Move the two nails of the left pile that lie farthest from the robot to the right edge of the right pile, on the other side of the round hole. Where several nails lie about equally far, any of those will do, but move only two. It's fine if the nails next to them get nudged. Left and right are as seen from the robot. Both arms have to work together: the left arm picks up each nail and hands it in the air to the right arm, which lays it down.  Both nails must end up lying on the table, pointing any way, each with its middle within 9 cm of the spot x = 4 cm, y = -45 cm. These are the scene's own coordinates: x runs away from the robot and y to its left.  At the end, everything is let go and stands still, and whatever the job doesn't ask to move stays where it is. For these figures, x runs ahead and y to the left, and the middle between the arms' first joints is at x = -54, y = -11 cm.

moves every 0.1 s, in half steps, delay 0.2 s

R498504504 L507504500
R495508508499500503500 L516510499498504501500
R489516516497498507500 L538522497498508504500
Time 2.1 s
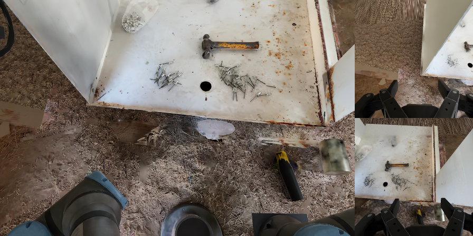C567 R592587324501587549600500497088 L408585327500588548600501499088

R486524523495498510500 L553532498497512507500
R479536534491496513492 L580546495495516508492
R474544542491496515492 L596556495494520509492
R467554553488494519487 L615568492490524511486
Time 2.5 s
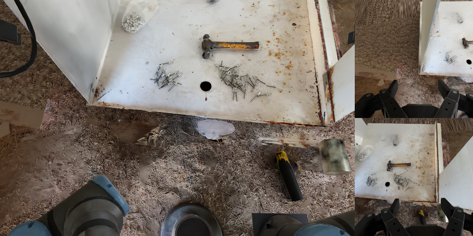C567 R590590327497588547600504498088 L415589327500588547600504494088

R463560558488494522494 L625574493491526513493
R460568565487492525489 L629576495490528514488
R459570566487492525493 L629578495490528514493
R458572569485492526488 L617580507487530513488
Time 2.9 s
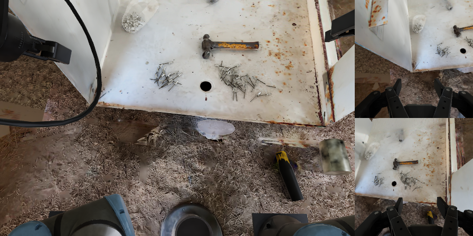C567 R584600336485590541599516501075 L436601326500591542597510478074

R457570567485494526493 L608584518487530513493
R458568569485494526487 L589588541485534514488
R458568569485494526493 L581592553485536517493
R459568570485492526487 L561598575482540516488
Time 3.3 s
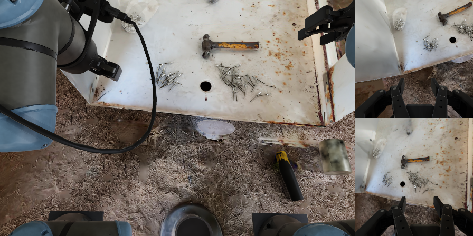C567 R576613348469590531595532503063 L456615328500594535590515460061

R458568569487492525494 L552598588482542516493
R458568569487492525488 L541600599481544514488
R458568569485494526494 L543600603481544514493
R458568569485494526487 L540602605481544514488
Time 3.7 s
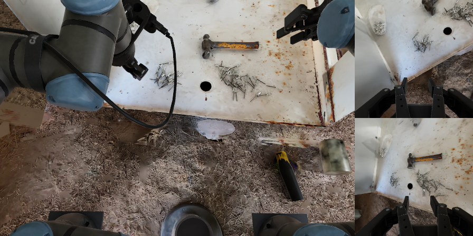C567 R569625360454586522588547504050 L467633341498597525575518437049

R458568569485492526493 L540602605481544514493
R460566568487492525488 L539602603480544510487
R461564567487492525494 L539602603481544507493
R465558557488494522491 L537596597482542502488
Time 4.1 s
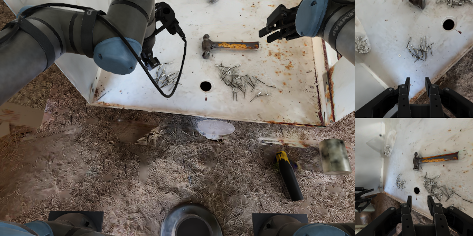C567 R561638373440579512580561502037 L475651360495599514554515417037

R468552551488494519495 L536590588483540499495
R477540538492496514493 L530572571487532494492
R481532533493498511500 L524560561489526493500
R488520522495498508500 L513540539493516493500
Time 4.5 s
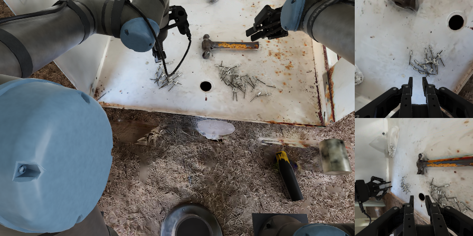C567 R555648383429571503571571500028 L481668377496600504530505405024

R492514517497498507500 L510528527495512496500
R497508507 L504512510
R498504504 L503504508
hold
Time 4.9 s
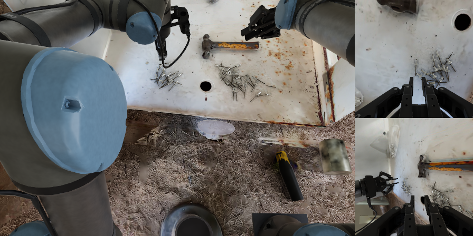C567 R553651386426567501567574499025 L484675384500600500520500402022

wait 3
L507506500
L513510501
L529522505500502500500
L539530509500504500500
L543536509500506500500
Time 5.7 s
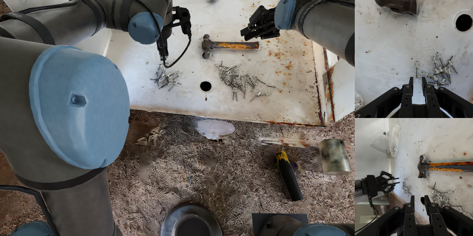C567 R553652387426567501567574499025 L485676384500600500519500402022

L540536508500506500500
L526534505
L517530504
L506526501
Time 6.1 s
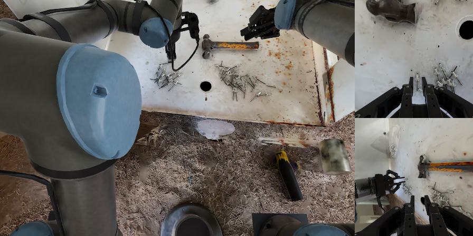C567 R552652387426567501567574499025 L492682386499600500516500401022

L503526498
L501518497
L499514498
L500506500
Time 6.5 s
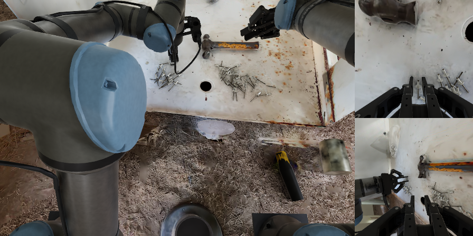C567 R552652387426567501567574499025 L494687386500600500515500401022

L500504500
hold
hold
hold
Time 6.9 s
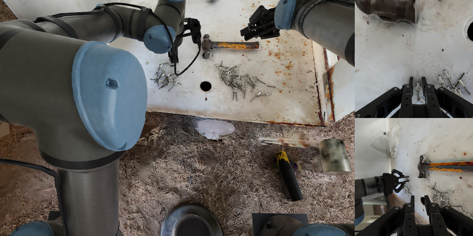C567 R552652387426567501567574499025 L494688386500600500515500401022

hold
L499502498500500500478
L499502498500500500478
L500502500500500500479
L500502500500500500494
hold
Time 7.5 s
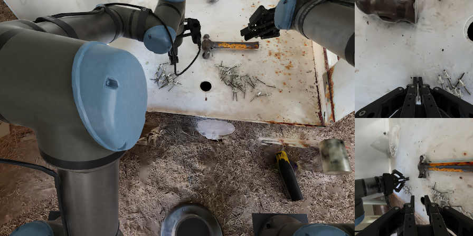C567 R552652387426567501567574499025 L494688386500600500515500401005

hold
L499490498
L499480498
L504458500498496497497
L512440504497492495497
L530438507493478488497
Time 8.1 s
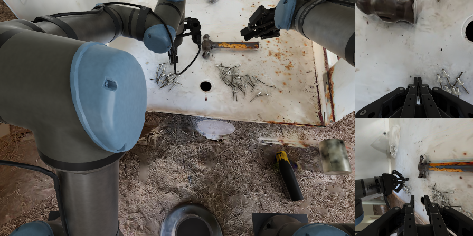C567 R552652387426567501567574499025 L494686386500600499515499401004

L543446509488468484497
L560460512481456477497
L563470515477452474497
L568476514476448473497
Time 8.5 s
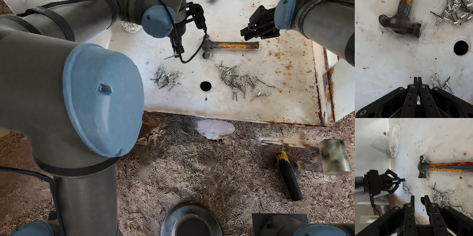C567 R552652387426567501567574499025 L500677387508600494529492405004

L568476514479448473497
L570476513479448473497
L571476515477448474497
L568476514476448473497
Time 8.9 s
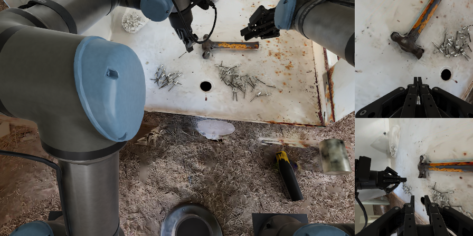C567 R552652387426567501567574499025 L512672389528595486554472421004

L569476516476450473497
L568474514478448472497
L571476515477448474497
L568474514477448474497
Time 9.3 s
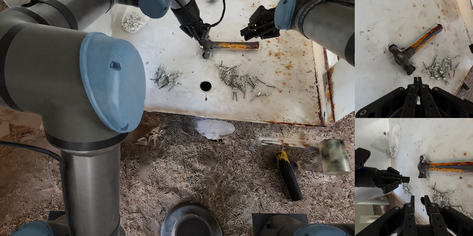C567 R552652387426567501567574499025 L525668392548586484569452447004

L569474516477450474497
L564478512477452474497
L561480511480454475497
L543486509485468483497
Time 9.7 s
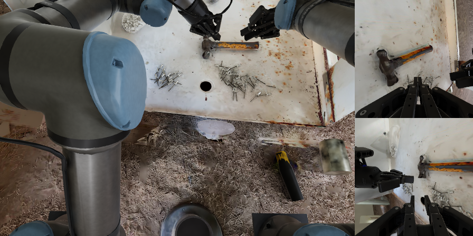C567 R552652387426567501567574499025 L537663394566575491572434478004

L531490504491478489497
L514496503495492496497
L507498500
hold
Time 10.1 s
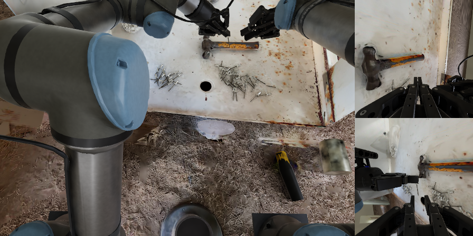C567 R552652387426567501567574499025 L545661396574567499567426499004

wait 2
R496504500
R490510499504498500500
R477522498507492500500
R467530497511488498500
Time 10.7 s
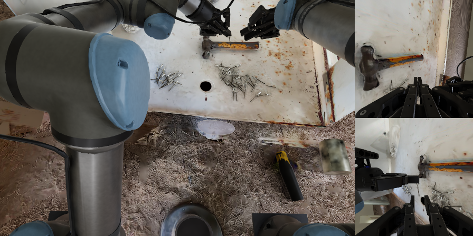C567 R552652387426567501567574500025 L545661396574567499567426499004

R461534498509488499500
R464534499509490499500
R471528499504494500500
R476522499
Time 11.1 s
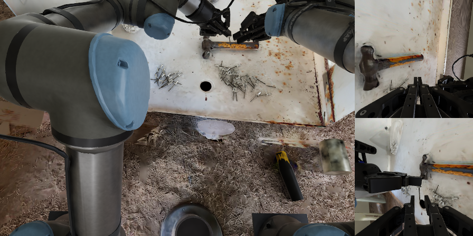C567 R546657387426567500567574508025 L545661396574567499567426499004

R485516498
R490512499
R496506500
hold
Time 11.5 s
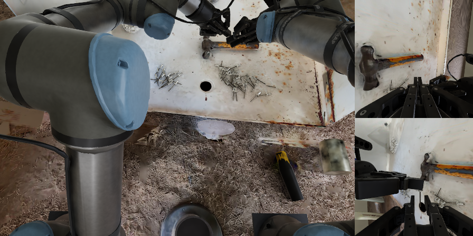C567 R542661387426567499567574511025 L545661396574567499567426499004

hold
hold
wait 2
R500500500500500500475
R499500498500500500475
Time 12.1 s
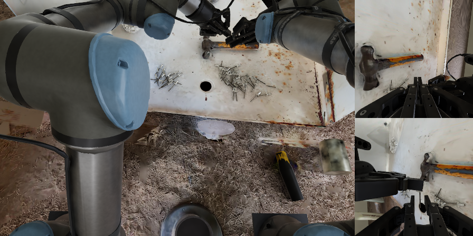C567 R542661387426567499567574510025 L545661396574567499567426499004

R499500498500500500476
R500500500500500500490
hold
hold
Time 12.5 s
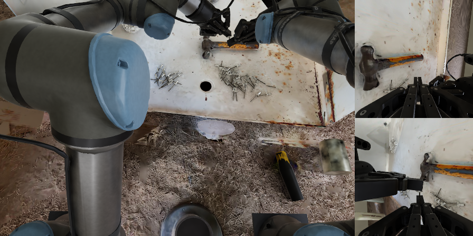C567 R542661387426567500567573510002 L545661396574567499567426499004

L500498500500500500514
L500498500500500500509
L500498500500500500509
hold
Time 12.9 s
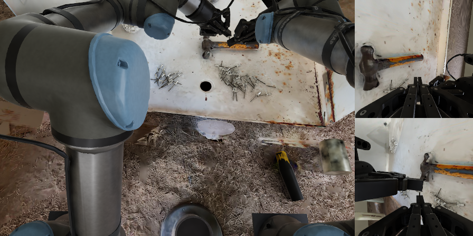C567 R542661387426567499567574510002 L545661396574567499567426499009

L491494501
L484488501
R511506495500500493498 L455486493503504508500
R522512493500502488498 L434490485503508517500
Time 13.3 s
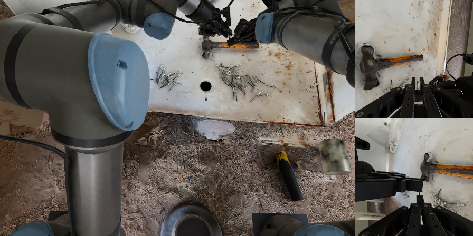C567 R542661387426567499567574510002 L544660396574567499567426499013

R550526485500504469498 L403508473508516532500
R567534479497506457498 L393526468509522541500
R587542474497508446498 L383538460511526547500
R591544472496508444498 L381538461511526547500
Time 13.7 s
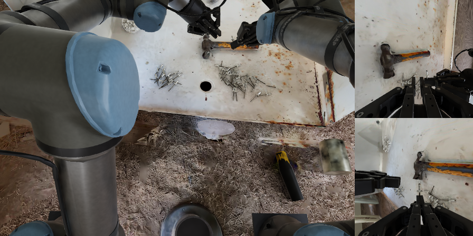C567 R547664385434575500575565509002 L532659393565576497576435492013

R594546472497508443498 L380538459511526547500
R594544472496508441498 L380538459512526549500
R592544473497508443498 L380538459512526549500
R589542473498508444498 L382538458512526549500
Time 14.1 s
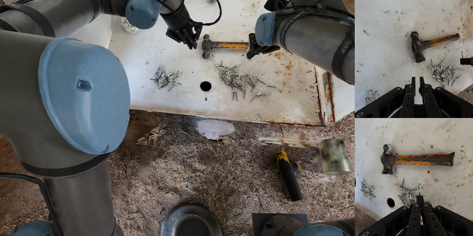C567 R564673380465594500593535504002 L510666386539592494589461475013

R569542478500506458498 L389536461510526546500
R550542485500504469498 L391534462510524546500
R525540494499502484498 L419526473508518532500
R510540496499502494498 L443518481506512525500
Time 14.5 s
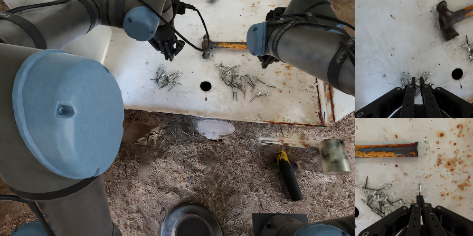C567 R578680376495600500600505500002 L489673378508600497591491459013

R499528498 L477508493504506510500
R499520498 L489504497
R502510499 L500500500
R502506499
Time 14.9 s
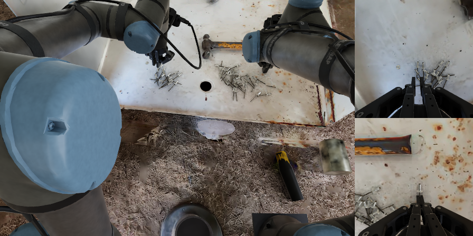C567 R580686376500600500600500499002 L480676375495600500588505452013

hold
hold
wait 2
R500500500500500500514 L503508505499502498500
R500500500500500500511 L507514512
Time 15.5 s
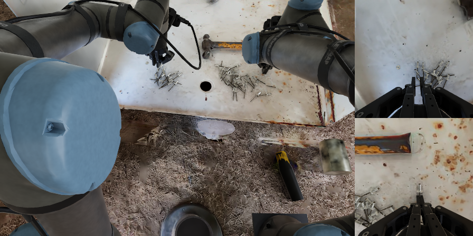C567 R580687375500600500600500499002 L480676375495600500588505452013

R500498500500500500522 L514528529499506494500
R500498500500500500512 L519538542500508493500
R500488500500500500510 L519544538500510493500
R500478500 L514542527500506496500
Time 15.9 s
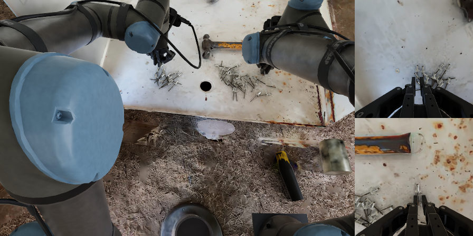C567 R580687375500600500600500499018 L481679378497600500587503450013

R493454504500500504500 L507536512
R488436507502500511500 L503532508
R467424516501500528500 L501522502
R452426521500500542500 L500518500
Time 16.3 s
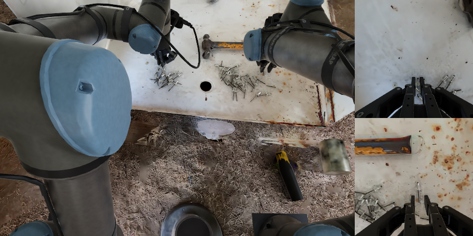C567 R580683375498600499600502498024 L483685383500600500585500447013

R435430529502500556500 L500510500
R431432529502500560500 L500506500
R429434530502500560500
R429432530500498561500
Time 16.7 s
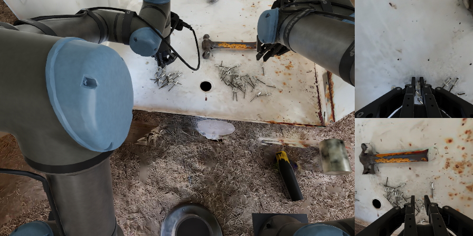C567 R571670379472596500596528498024 L483688383500600500585500447013

R433434528501498558500 L502504499
R436436526501500558500 L502504499
R452454521500500542500 L502504499500500500488
R467466516500500531500 L502502499500500500488
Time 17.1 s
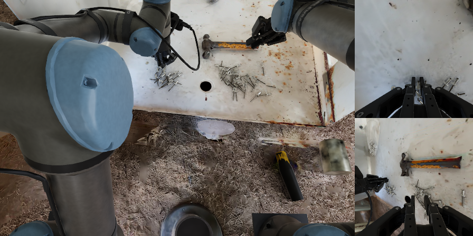C567 R558658384438579501579562499024 L483688383500600500585500447013

R485486507500500512500 L502502499500500500488
R494494501
hold
hold
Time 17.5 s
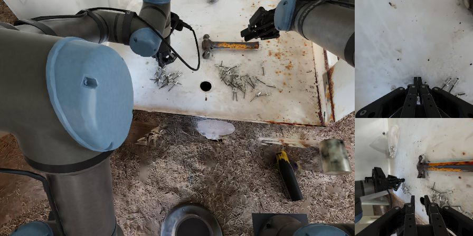C567 R553653387426567501567574499024 L483688383500600500585500447004

R498496501
hold
L502500503
L504500507
L511496517
L516494525
L520478532
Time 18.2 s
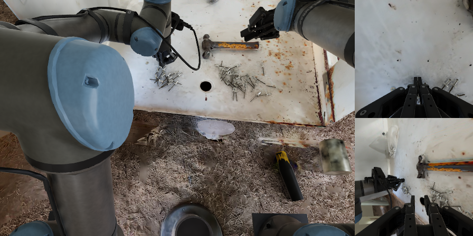C567 R553653387426567501567574499024 L484688383500600500585500447004

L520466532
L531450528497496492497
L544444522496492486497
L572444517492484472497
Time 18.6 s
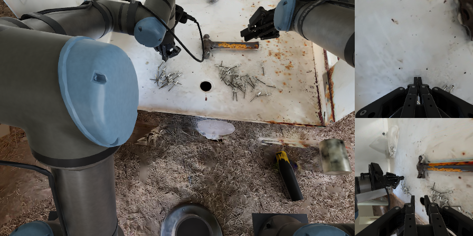C567 R553653387426567501567574499024 L487684389500600500585500447004

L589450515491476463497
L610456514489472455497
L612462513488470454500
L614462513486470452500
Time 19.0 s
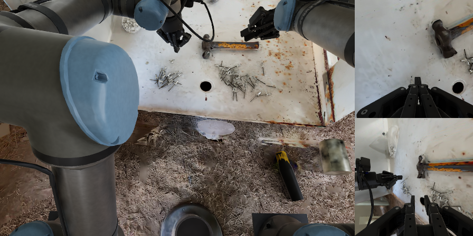C567 R553653387426567501567574499024 L501675391518598496588482457001

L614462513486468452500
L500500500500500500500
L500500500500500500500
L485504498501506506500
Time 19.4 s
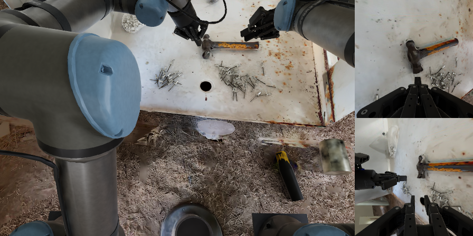C567 R553653387426567501567574499024 L520669393545589494586455475001

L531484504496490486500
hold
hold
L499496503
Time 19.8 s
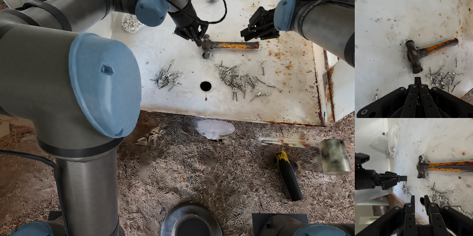C567 R553653387426567501567574499024 L519669393544590493586456474001

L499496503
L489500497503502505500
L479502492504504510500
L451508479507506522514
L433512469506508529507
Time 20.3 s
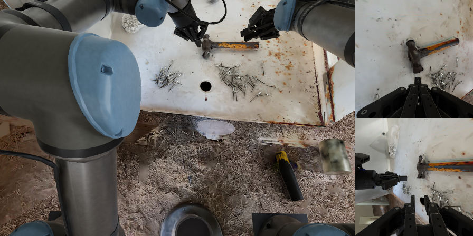C567 R553653387426567501567574499024 L518670392542590494587457474001

L411518456508510540513
L406518455509510541500
L409518456509510541510
L415516459509510537505
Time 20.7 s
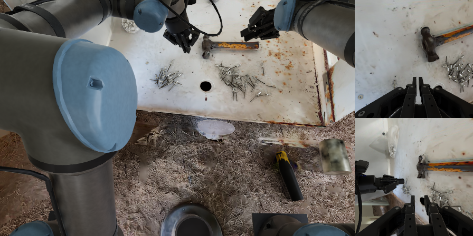C567 R553653387426567501567574499024 L506673386524597496592476468011

L439512470505508527506
L458506479504506518500
L483500492503502508500
L493498497
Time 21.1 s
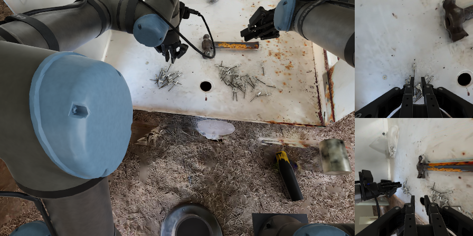C567 R553653387426567501567574499024 L492676380503600499593497462019

hold
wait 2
L504504510
L508510516
L514526534500502500500
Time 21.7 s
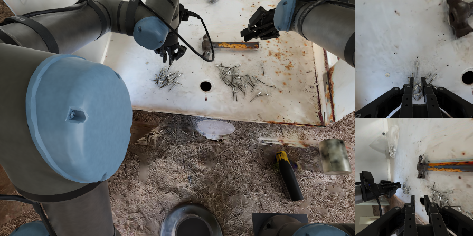C567 R553653387426567501567574499024 L490676379500600500592500462020

L518536543
L517542542500504500500
L514540529
L507536515
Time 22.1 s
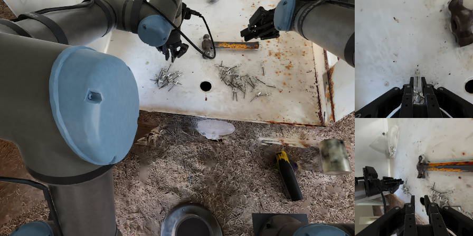C567 R553653387426567501567574499024 L492680385500600500592500461020

L504532507
L500522500
L499518498
L499510498
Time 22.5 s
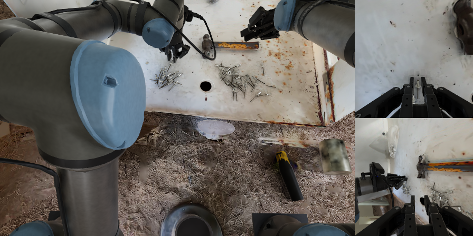C567 R553653387426567501567574499024 L494686388501600501592500460020

L499508498
L499504498
L499504498
hold
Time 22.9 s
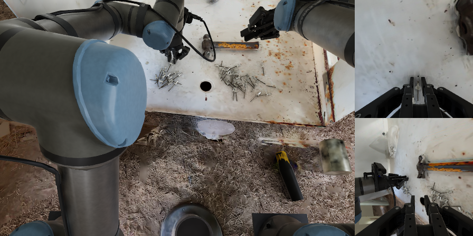C567 R553653387426567501567574499024 L494687388500600501592500460020

hold
L500502500500500500481
L500502500500500500481
L500502500500500500481
L499502498500500500495
hold
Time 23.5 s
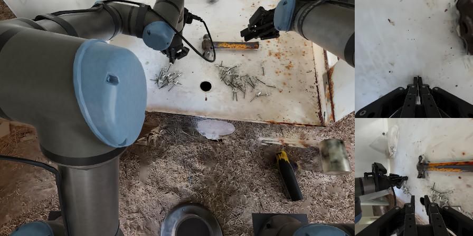C567 R553653387426567501567574499024 L494688388500600501592500460004

hold
L499492498
L499482498
L507460500498498497497
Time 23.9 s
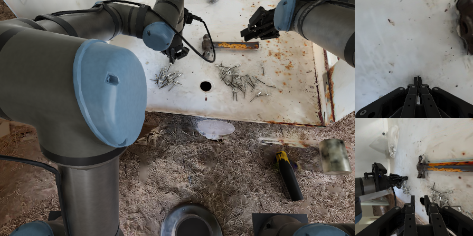C567 R553653387426567501567574499024 L494688388501600501592500460004

L515440505499498494497
L543432509497492480497
L564436512495486470497
L592444518492480458497
